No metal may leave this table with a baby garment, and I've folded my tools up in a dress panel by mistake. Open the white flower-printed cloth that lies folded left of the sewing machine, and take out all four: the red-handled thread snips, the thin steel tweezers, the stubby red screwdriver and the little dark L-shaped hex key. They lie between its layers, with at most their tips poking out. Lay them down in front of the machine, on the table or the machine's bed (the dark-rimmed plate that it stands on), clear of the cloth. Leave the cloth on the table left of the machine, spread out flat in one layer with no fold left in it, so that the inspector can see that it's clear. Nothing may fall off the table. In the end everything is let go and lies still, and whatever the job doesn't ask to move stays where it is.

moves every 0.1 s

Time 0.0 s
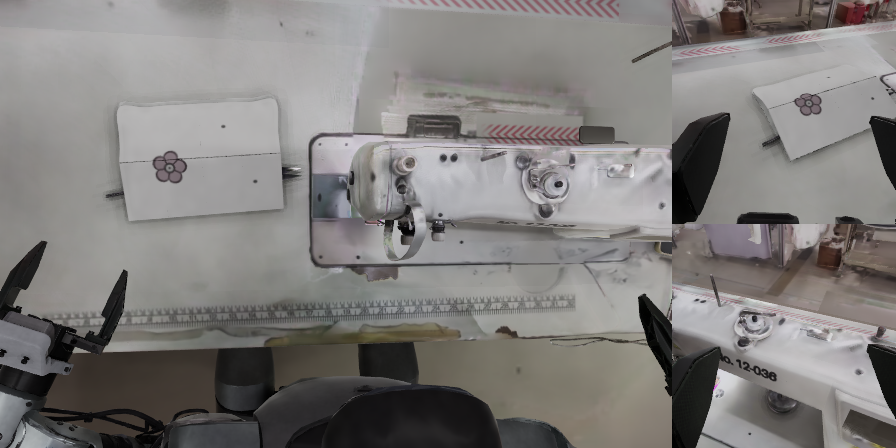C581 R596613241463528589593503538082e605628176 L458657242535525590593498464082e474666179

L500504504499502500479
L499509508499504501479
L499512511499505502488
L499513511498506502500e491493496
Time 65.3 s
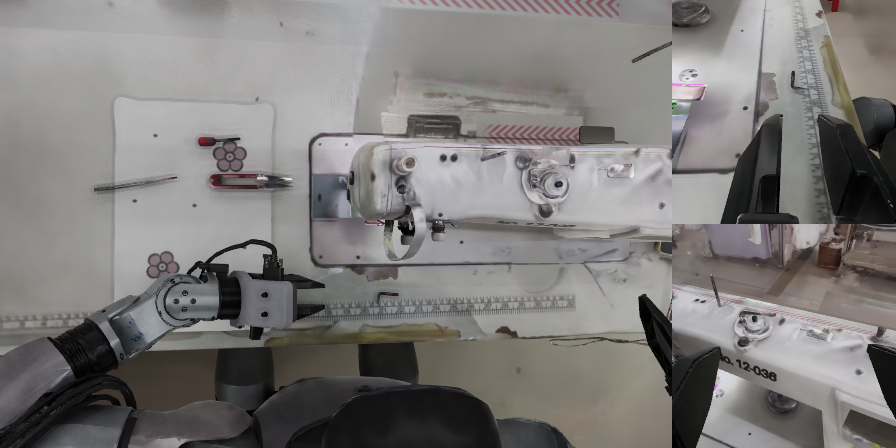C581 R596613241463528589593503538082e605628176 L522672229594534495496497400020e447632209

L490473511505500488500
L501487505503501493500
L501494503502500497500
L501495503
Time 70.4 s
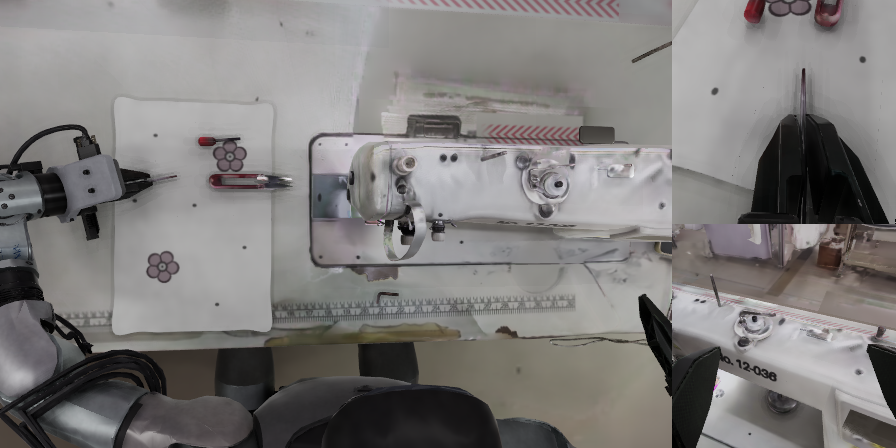C581 R596613241463528589593503538082e605628176 L469687265577561519524501403004e451642216

L501505498
L501505498
L514487491
L526468485
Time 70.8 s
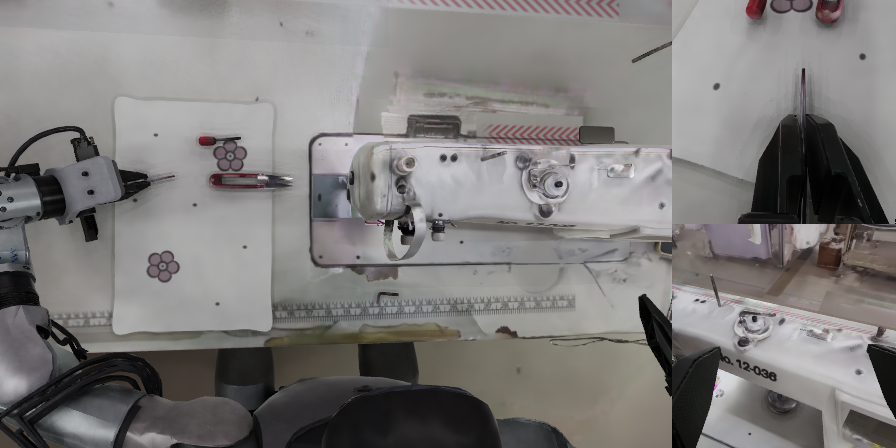C581 R596613241463528589593503538082e605628176 L469686263575564519525500403004e450640215

L527471486
L524481499502502496497
L511495503501500496497
L503497502
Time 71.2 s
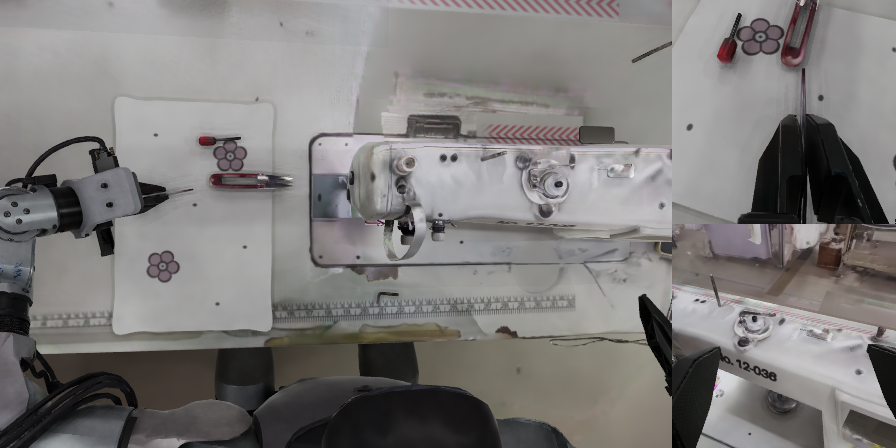C581 R596613241463528589593503538082e605628176 L475681260576562518524498403004e447632210

L501497502
L501497502
L501498501
hold
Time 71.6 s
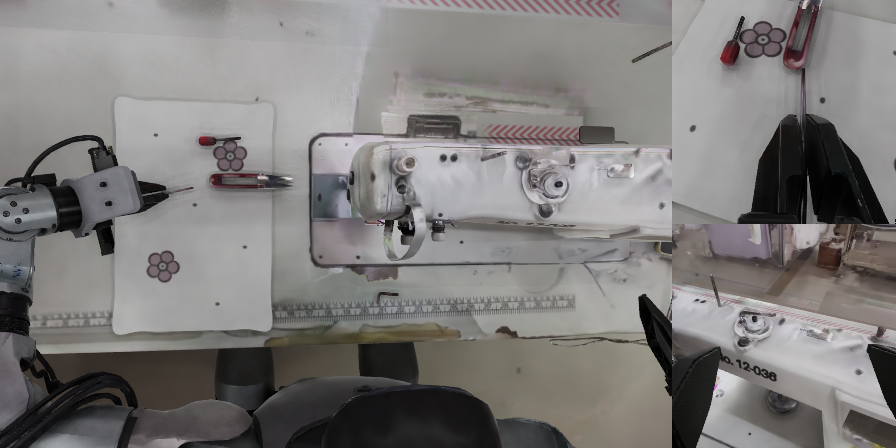C581 R596613241463528589593503538082e605628176 L475680260577562518524498403004e447632210

hold
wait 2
L514487488501504494497
L529474477502508487497
L540463470504511482497
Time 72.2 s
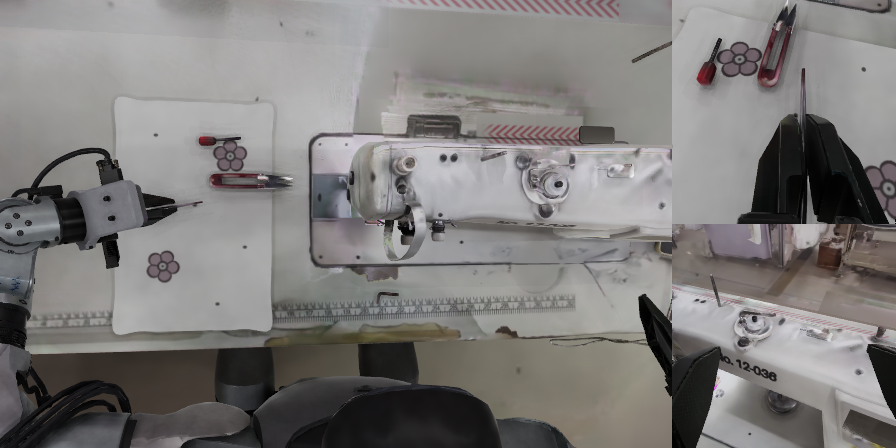C581 R596613241463528589593503538082e605628176 L480676255582556514519496402004e447628208

L545458471505512479497
L545458470505512479497
L544458470505512479497
L535473477503508488497
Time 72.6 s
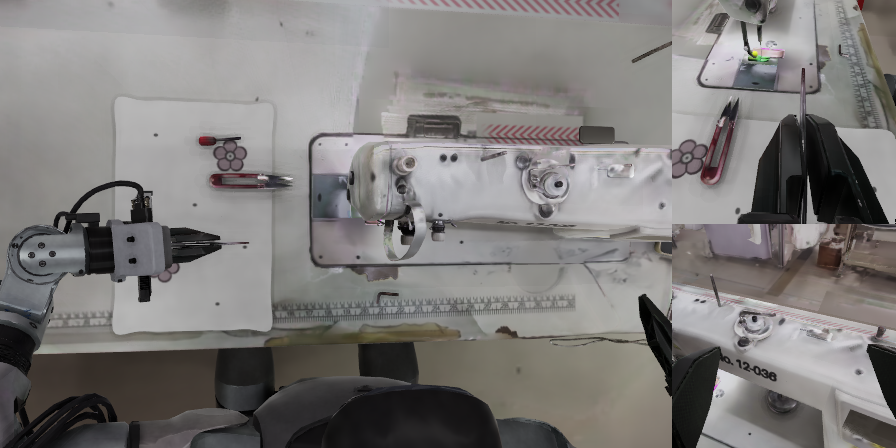C581 R596613241463528589593503538082e605628176 L494662244593536504505499400004e448618207

L525489485501504498497
L516500490500502504497
L513506490499502505497
L513509490499501503497
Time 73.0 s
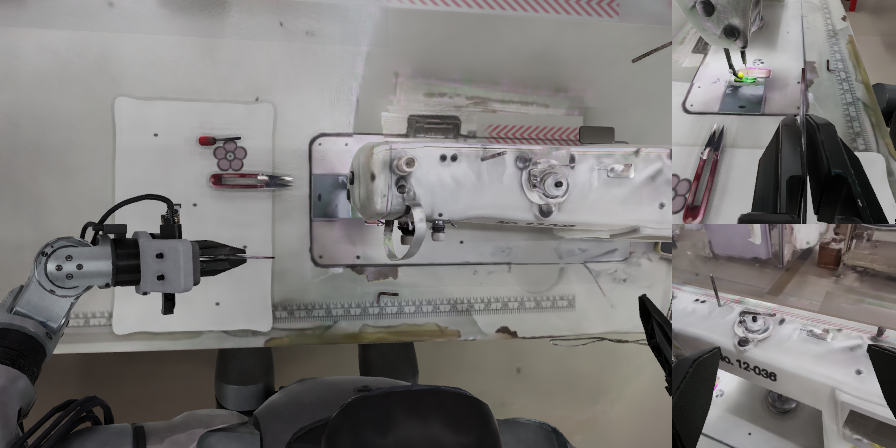C581 R596613241463528589593503538082e605628176 L500660241593537502502501400004e449614207

L513512490498500503497
L513512490498501503497
L513512489498501503497
L514511490
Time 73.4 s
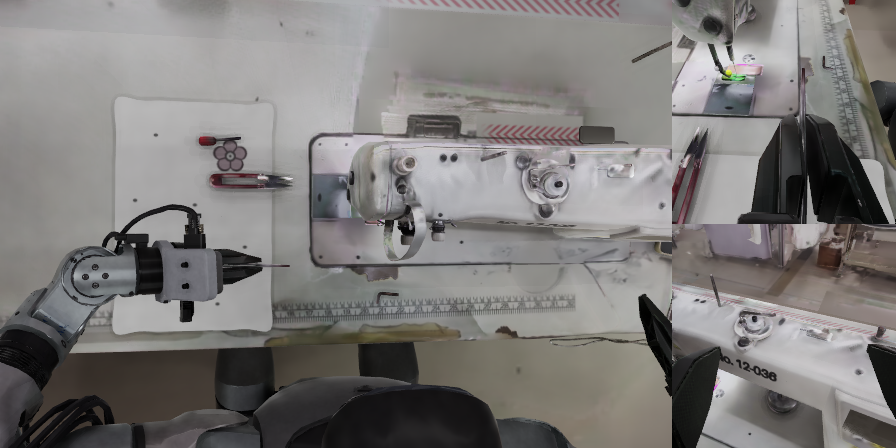C581 R596613241463528589593503538082e605628176 L504663239592540501502500400004e449614207

L514511489499501502497
L509508492
L509508492499501502497
L511509492499501502497
